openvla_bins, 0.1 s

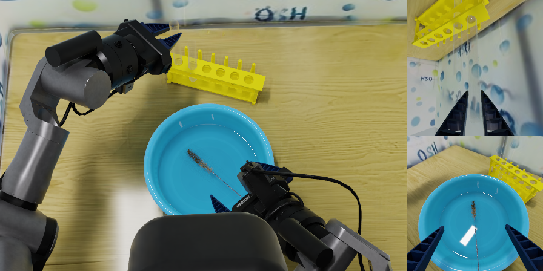R 62 93 1185, -51 -37 77, 76 -61 21, 100. L -60 -205 1194, 57 -39 72, -71 -67 20, 19. Camera 1295, 0 -32 -95

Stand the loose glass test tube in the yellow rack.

128 128 128 128 128 128 255 128 128 132 129 128 128 0
